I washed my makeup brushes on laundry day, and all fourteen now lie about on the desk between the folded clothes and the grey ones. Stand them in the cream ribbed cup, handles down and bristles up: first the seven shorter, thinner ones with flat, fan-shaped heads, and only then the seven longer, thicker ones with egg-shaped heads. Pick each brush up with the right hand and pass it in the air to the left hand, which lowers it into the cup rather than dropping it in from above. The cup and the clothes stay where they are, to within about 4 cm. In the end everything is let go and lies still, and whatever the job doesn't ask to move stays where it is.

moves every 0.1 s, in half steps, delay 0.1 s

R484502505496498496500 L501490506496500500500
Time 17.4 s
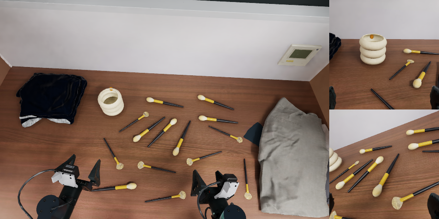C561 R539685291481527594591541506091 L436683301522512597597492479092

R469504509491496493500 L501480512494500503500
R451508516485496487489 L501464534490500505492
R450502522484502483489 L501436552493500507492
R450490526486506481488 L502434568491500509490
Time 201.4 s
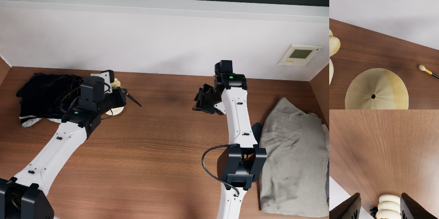C561 R535688358461590521477512403039 L464665362537555575588454491013

R581554529495522488500 L435466542502514542500
R583546535499524488500 L432476544500514544500
R584536537503524488500 L430474546500514544500
R584536537503524488500 L461478536502514542500
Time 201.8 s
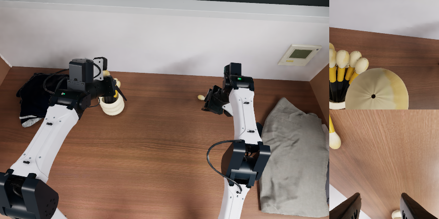C561 R547695362467592523468512406039 L454661369529565570595472487013

R584536537503524488500 L494482525501514540500
R584538537503524490500 L488502525497514538500
R586536537503524490500 L473520530495512541500
R584540539503524490500 L470548525497510532500
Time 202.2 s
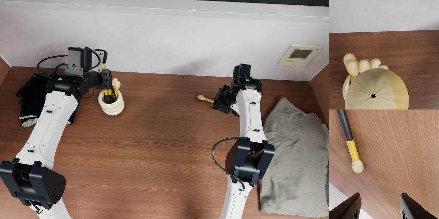C561 R559699366475593528458516411039 L449660374519572567598489484013

R580544539505524490500 L475566514498510524500
R566556540505522490500 L486576501499508514500
R555568537503524490500 L491592491497504510500
R537580533499522492500 L492590483497502506500
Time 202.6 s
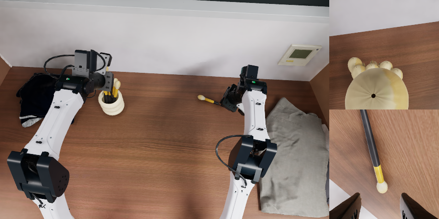C561 R569704373483592536450523417039 L448671377514574566598500480013

R522586522495518494500 L492568481
R513584511492514497500 L496540482
R506576505492510499500 L501524484
R506564503492508499500 L503516484
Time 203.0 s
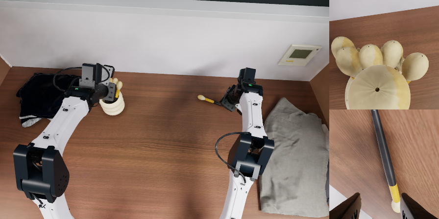C561 R573712378488591539444527421039 L446685376511576565598502481013

R504558502492506499500 L503516484
R504554504494504499500 L503510484
R502550504494502499500 L505506484
R500542502494502499500 L505498486
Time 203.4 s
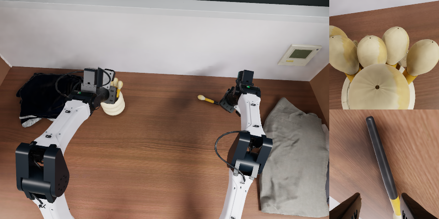C561 R573716378489592539442526423039 L446690376510575565598503481013

R500540502 L505496486
R500536504 L505498488
R499534506 L505502488
R499534508 L503502488
